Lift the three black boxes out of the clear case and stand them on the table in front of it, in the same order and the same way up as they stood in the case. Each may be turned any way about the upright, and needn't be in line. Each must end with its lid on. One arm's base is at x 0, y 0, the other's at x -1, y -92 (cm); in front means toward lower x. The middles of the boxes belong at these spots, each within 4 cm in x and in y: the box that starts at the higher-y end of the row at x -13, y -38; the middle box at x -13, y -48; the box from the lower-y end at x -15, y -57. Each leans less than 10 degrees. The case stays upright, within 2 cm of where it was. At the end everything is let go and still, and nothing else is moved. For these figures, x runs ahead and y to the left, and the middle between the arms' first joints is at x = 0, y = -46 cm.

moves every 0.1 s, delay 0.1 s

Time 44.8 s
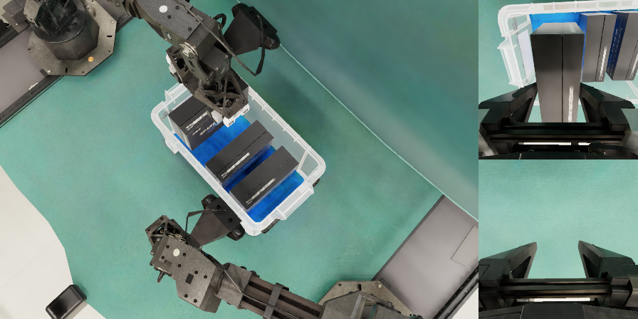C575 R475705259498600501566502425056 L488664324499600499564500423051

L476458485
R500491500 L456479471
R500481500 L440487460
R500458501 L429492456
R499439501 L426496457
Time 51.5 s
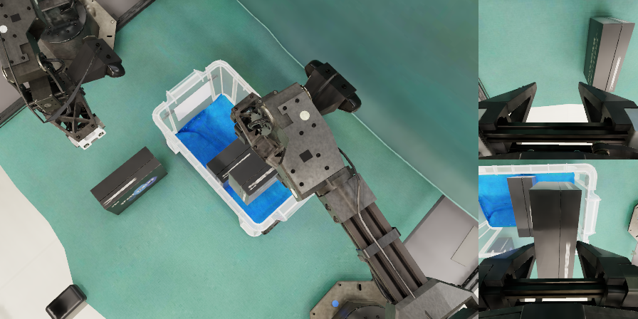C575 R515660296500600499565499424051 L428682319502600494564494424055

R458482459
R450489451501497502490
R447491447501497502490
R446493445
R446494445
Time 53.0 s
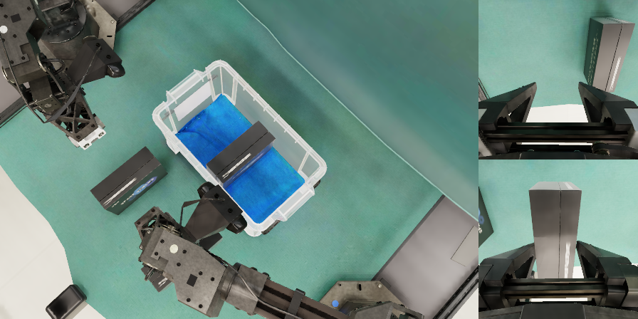C575 R476687260498600501566502425051 L428682319502600494564494424055

R499543497
R499534497
R498524497
R499519497
R499511497
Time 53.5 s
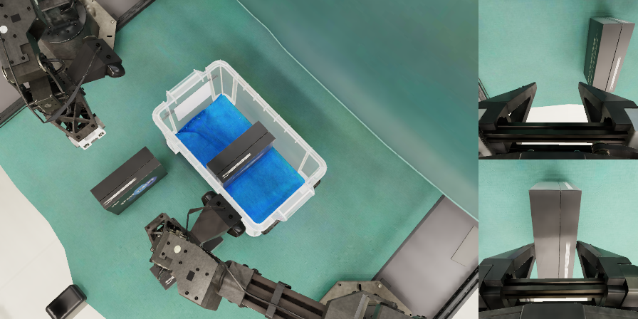C575 R475703260498600501566502425051 L428682319502600494564494424055

R500507498
R501505498
R501505498
R501505498
R501505499
R501505499
R501505498
R501505498
R501505499
R501505499
R501505499
R501505499
R501505499
R501505499
R501504499
R501505499499500499514
R501505498499500499507
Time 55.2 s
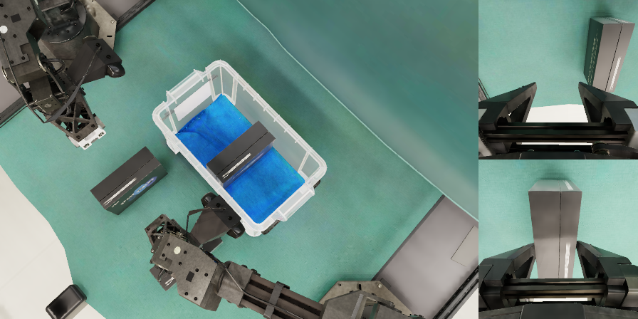C575 R475705259497600501566502425051 L428682319502600494564494424055

R501504498499500499505
hold
R500498500
hold
R500498500
hold
R500494501
R499490500501500502500
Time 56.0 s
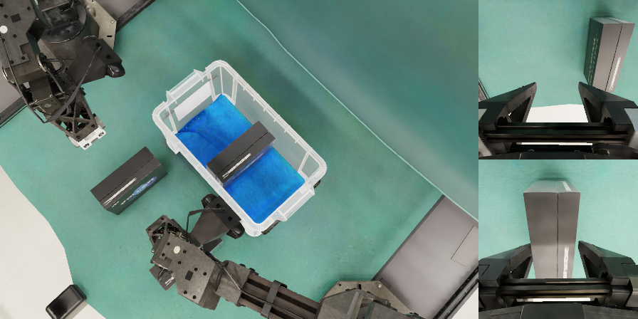C575 R476706259499600500566501425056 L428682319502600494564494424055

R498481500502500504500
R497473501503500506500
R498461501502500505500
R498450501502500503500
R500440507
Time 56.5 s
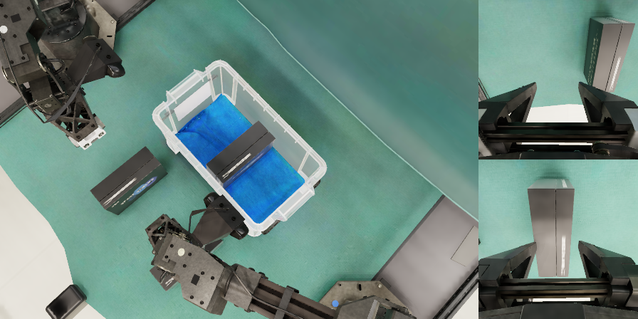C575 R476698259496600501566503425056 L428682319502600494564494424055

R502436512
R508444526502500502500
R515454538502500502500
R523470553503501502500
R528481562503501502500
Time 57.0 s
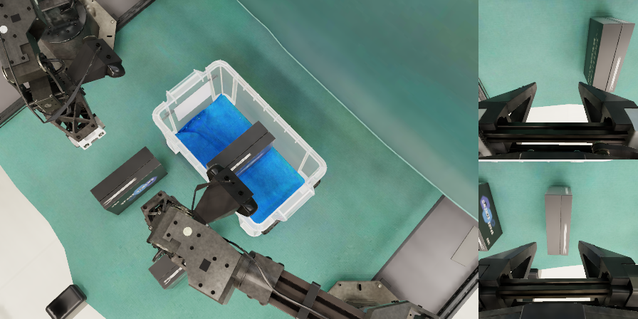C575 R480677267496600501567503426056 L428682319502600494564494424056

R530489567503501502500
R531493569
R530500567
R529505564502501500500
R523517553
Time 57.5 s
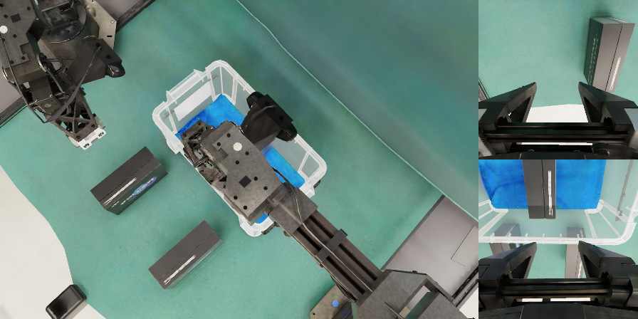C575 R495675295496600503566505425056 L428682319502600494564494424056

R518528544
R510534530
R505537519
R502533509
R500527504
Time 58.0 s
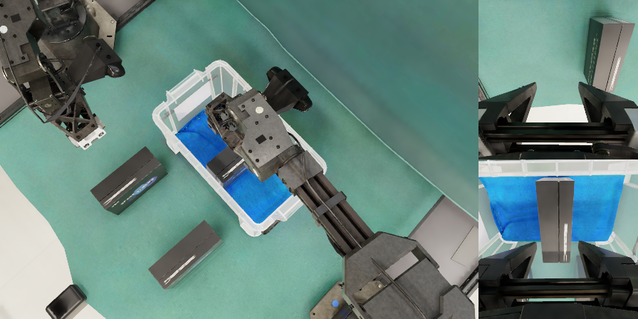C575 R502687309496600504566506425056 L428682319502600494564494424056

R500515502
R500506503
R501502503
R501501502
R501501502
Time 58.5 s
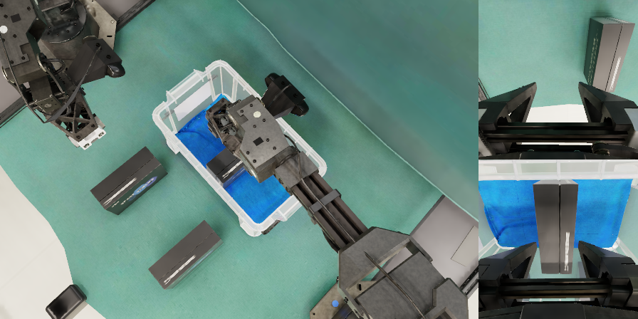C575 R502693310496600504566506425056 L428682319502600494564494424056

hold
R501500502
hold
hold
hold
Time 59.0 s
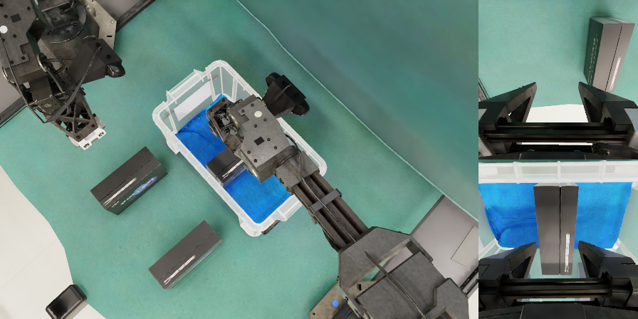C575 R502693310496600505566506425056 L428682319502600494564494424056

hold
R500501499
R500502499499499499500
R500502498
R501503499
R500503499
R499503499499500499500
R500511500498500498500
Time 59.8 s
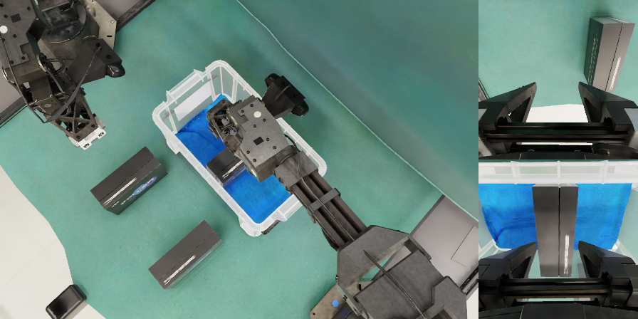C575 R502694310496600504566505425056 L428682319502600494564494424056

R500517500497500497500
R499518500497500497500
R498516500497500498500
R498508500
R498502500
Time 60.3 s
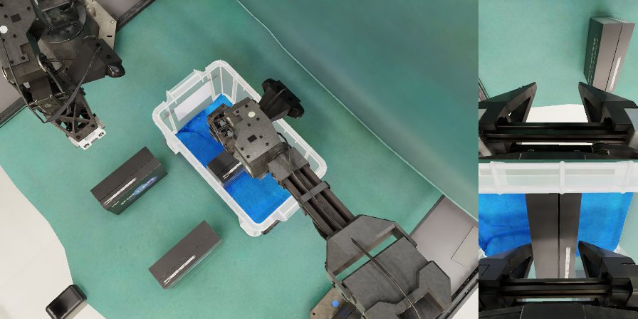C575 R503701309500600499567499425056 L428682319502600494564494424056

R498499501
R497498501
R498496501501500501478
R498494501501500501478
R499494501501500501483
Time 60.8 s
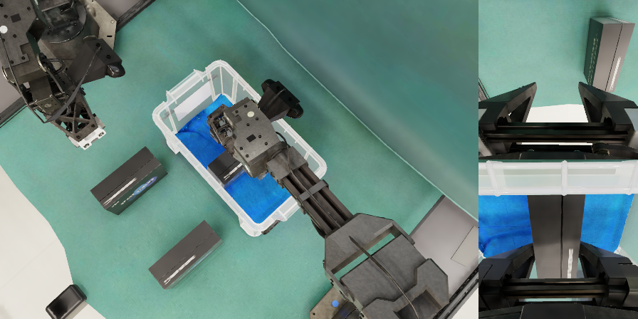C575 R503702309500600498567499425052 L428682319502600494564494424056

R499494501501500501483
R499494501501500501483
R498494501
R499495501
R499494501
R499495501
R499495501
R500495501
R500496501
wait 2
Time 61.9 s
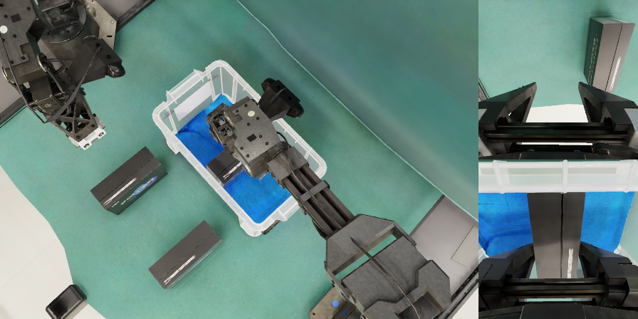C575 R502701310499600499567500425052 L428682319502600494564494424056

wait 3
R500490500
R500481500
R501459500
R501442501
R501428501
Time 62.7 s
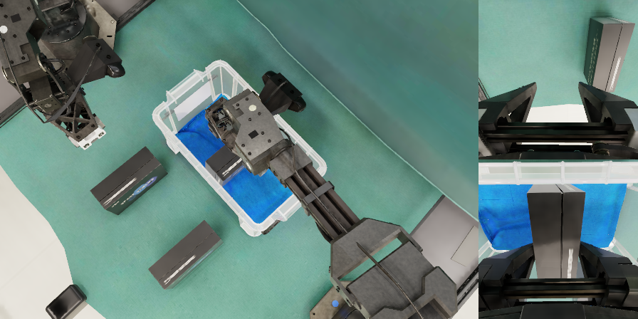C575 R502694310499600499567500425052 L428682319502600494564494424056

R501424500
R501424499
R500427499
R490445491
R479465484
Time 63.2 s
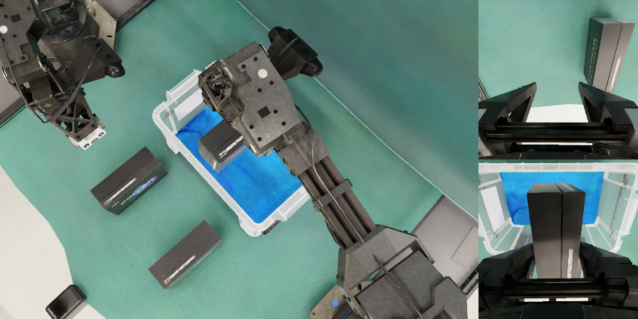C575 R502657309498600500567502425052 L428682319502600494564494424056

R458489470
R444501459
R436507453
R434508451
R439512455
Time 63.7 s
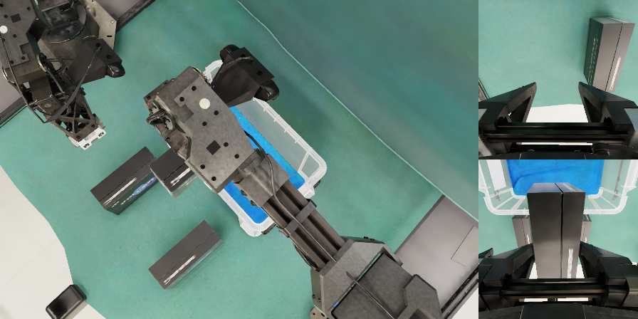C575 R483649294497600501566502425052 L428682319502600494564494424056

R443514459
R460530472
R474545482
R487567493
R496578499
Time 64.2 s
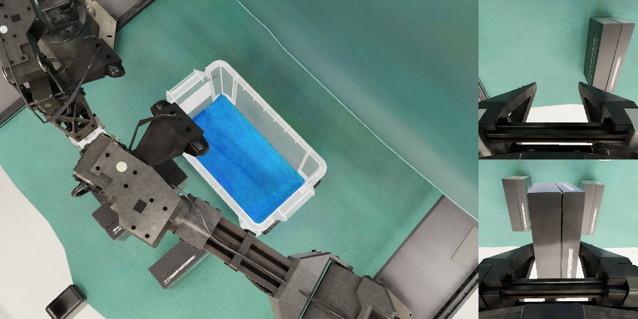C575 R463659280498600500568501426052 L428682319502600494564494424056

R500583499
R502582498
R502574498
R502568497
R503558498
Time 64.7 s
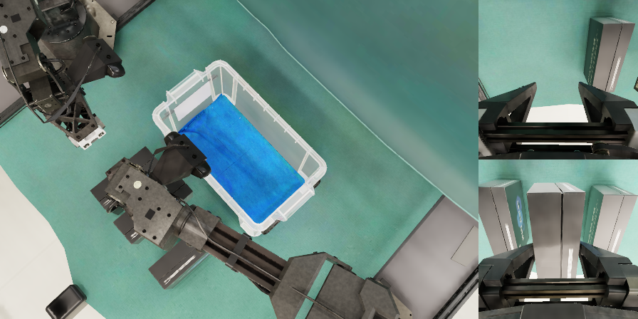C575 R462690281497600500567502426052 L428682319502600494564494424056

R503549498499501497490
R503537498499501497490
R504531497499501497490
R504522497499501497490
R504517497498501497490
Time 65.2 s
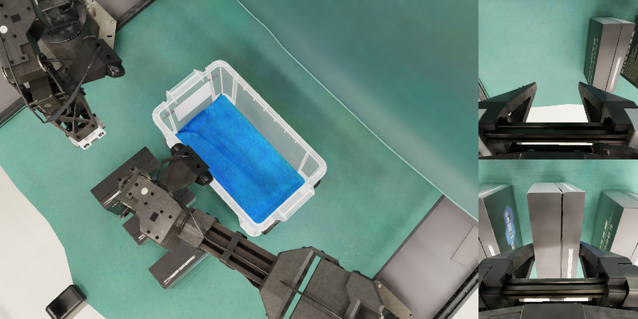C575 R462704281497600501567503426052 L428682319502600494564494424056

R504513497498501497490
R505513497498501497490
R504512497498501498514
R505512497499501497506
R503509497
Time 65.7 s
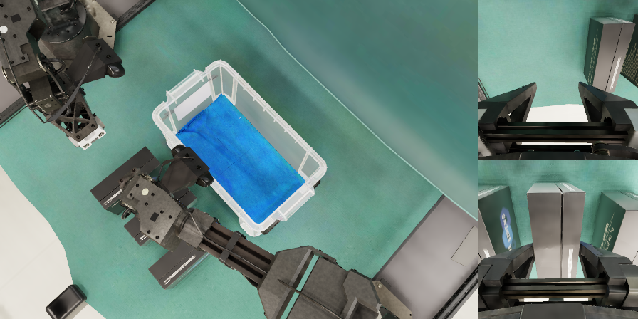C575 R462705281497600500567502426054 L428682319502600494564494424056

R503507499
R501504498
R501502498
hold
hold
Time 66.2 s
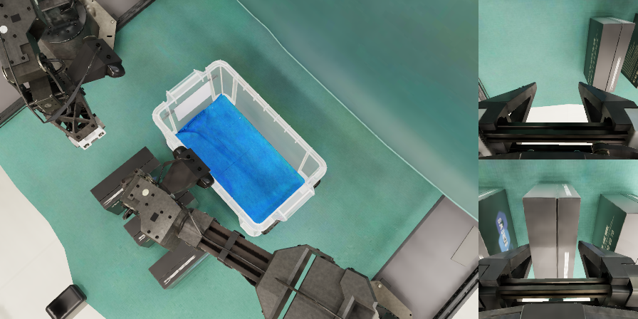C575 R463707281499600500566501425056 L428682319502600494564494424056

R500497499
R500492499500499501500
R500483500501500503500
R498474500502500505500
R500455500502500505500
R501442499502500504500
R506439495502499503500
